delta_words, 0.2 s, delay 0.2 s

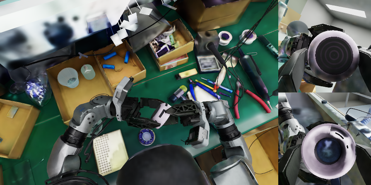R 58 423 101, -91 -36 -18, 34 -93 13, 64. L 51 420 104, 91 -35 -23, -38 -48 -79, 64. Camera 651, 0 93 36, 100 0 0

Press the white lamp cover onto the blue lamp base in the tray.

R right 1 away 1 tipaway 0 open 18 L up 1 near 1 tipaway 0 close 41
